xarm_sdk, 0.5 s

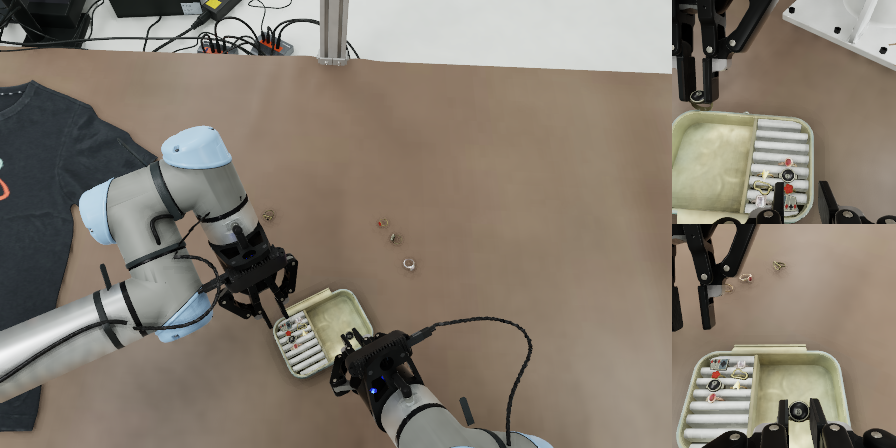R 337 -70 96, 62 35 -71, 49 -87 0, 18. L 370 55 100, -53 -32 -79, -55 84 3, 27. Camera 211 -28 844, 40 -1 -92, 3 -100 3
right.set_servo_cartesian([337.0, -70.5, 95.7, -179.8, -45.1, 29.2])
right.set_gripper_position(173)
left.set_servo_cartesian([369.9, 54.9, 100.2, 178.1, -37.9, -145.6])
left.set_gripper_position(259)

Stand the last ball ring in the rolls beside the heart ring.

right.set_servo_cartesian([336.9, -62.6, 93.9, -180.0, -45.0, 29.3])
right.set_gripper_position(0)
left.set_servo_cartesian([391.1, 73.5, 117.4, 179.7, -29.8, -143.6])
left.set_gripper_position(252)
